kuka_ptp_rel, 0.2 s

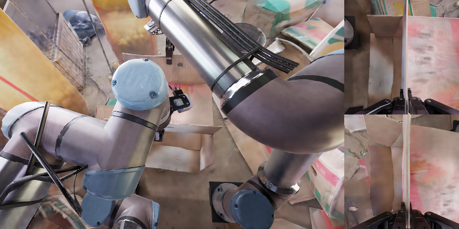R joints -56 -115 -61 -106 104 -54, 548 34 492, -31 9 -95, -95 4 31, 4. L joints -106 -57 -121 -82 92 77, 256 46 482, 17 -2 -99, 98 -5 17, 5. Camera 82 0 945, 42 3 -91, 3 -100 -1

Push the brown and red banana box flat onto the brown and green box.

R: PTP_REL {A1 -0.01, A2 0.05, A3 -0.44, A4 0.36, A5 0.00, A6 -0.02}
R: GRIP(0.1)
L: PTP_REL {A1 0.02, A2 0.04, A3 -0.28, A4 0.24, A5 -0.01, A6 0.02}
L: GRIP(0.0)
